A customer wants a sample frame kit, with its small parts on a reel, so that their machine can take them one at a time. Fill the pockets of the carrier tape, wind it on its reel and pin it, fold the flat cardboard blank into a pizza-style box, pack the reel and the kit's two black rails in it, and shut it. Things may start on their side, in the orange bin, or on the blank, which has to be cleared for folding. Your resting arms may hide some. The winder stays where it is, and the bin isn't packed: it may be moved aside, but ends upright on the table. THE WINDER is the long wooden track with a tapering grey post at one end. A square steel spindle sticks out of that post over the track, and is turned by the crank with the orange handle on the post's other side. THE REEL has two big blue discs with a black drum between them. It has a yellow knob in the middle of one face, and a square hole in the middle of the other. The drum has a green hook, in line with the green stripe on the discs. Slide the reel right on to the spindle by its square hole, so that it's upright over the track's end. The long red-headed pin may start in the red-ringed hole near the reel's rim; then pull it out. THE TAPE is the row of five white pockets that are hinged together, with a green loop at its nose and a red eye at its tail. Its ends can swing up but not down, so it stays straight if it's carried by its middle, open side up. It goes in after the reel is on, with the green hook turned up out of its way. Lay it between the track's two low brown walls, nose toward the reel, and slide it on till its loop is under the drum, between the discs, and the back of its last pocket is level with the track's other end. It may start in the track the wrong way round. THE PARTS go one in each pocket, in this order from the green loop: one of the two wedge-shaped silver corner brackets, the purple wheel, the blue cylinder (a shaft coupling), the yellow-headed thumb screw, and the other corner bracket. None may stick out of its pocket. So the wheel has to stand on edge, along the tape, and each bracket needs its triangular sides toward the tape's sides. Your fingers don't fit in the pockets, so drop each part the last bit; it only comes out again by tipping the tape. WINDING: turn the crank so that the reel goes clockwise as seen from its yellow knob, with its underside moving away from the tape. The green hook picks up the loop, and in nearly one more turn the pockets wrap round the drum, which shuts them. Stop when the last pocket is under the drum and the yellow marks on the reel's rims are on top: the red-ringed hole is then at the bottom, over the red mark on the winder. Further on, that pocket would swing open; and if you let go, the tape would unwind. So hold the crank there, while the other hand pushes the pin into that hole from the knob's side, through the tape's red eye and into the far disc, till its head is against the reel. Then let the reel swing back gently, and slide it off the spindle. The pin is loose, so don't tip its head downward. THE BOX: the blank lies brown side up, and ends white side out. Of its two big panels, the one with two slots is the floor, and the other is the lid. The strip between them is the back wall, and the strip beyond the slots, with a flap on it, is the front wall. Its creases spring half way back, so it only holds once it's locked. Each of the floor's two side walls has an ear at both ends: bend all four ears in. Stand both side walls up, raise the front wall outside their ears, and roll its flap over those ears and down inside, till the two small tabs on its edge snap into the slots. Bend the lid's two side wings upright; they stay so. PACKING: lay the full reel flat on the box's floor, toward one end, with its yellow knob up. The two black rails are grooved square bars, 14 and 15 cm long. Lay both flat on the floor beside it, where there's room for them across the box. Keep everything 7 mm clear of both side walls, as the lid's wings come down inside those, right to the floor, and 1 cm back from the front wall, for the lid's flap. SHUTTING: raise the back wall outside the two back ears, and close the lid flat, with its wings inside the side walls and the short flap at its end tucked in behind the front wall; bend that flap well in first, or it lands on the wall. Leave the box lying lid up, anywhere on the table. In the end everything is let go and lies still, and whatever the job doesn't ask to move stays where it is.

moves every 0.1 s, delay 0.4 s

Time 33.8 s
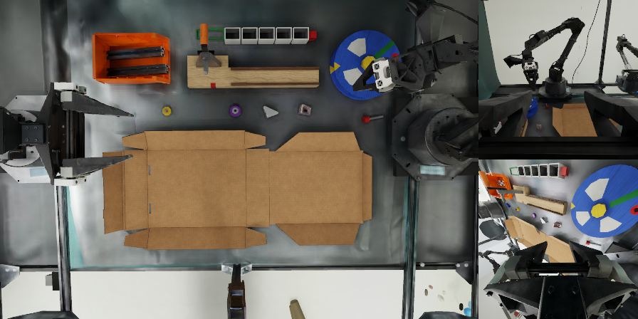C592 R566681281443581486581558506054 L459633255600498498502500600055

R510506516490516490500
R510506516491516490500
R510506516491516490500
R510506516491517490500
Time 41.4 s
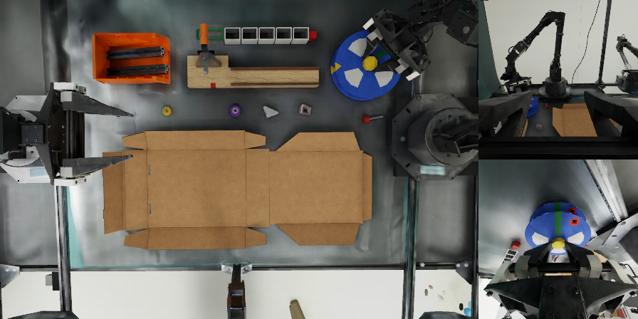C592 R577698298475594478565499424030 L459633255600498498502500600055

R482476502522491498490
R482476503523491498490
R480476503523490498490
R478476502523490498490
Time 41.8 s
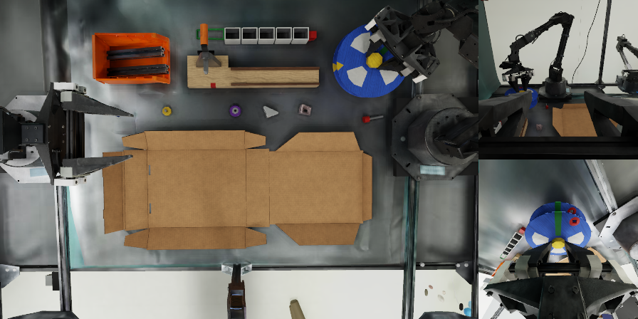C592 R573688296482598495572510432030 L459633255600498498502500600055

R473476500523490498490
R470476499522490497490
R463477496521490497490
R460480495519492496490
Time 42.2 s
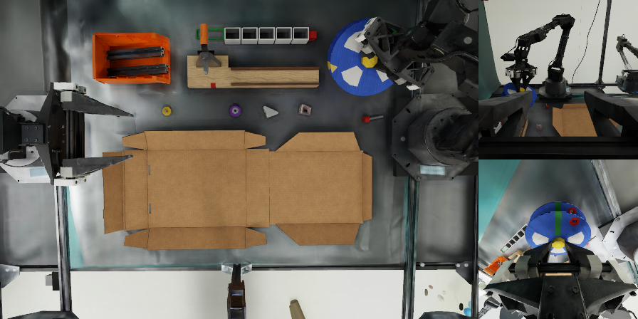C592 R569683295486598515579520442030 L459633255600498498502500600055

R465484496515493497490
R464486495513495498490
R462488495511496498490
R457488492511496497490
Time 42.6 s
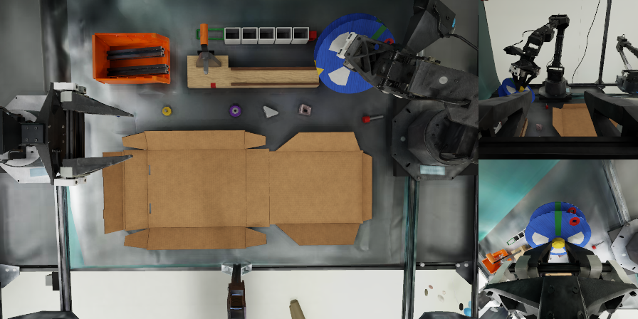C592 R557677293488591539586529459030 L459633255600498498502500600055

R468489495508497499490
R468489495508498499490
R464489494509498499490
R458488491511497498490
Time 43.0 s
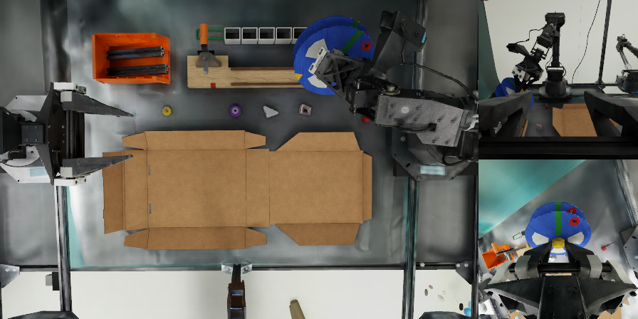C592 R545675289490587549590529467030 L459633255600498498502500600055

R468489493508497499490
R469488493508497499490
R464487494509498499490
R458486492510497499490
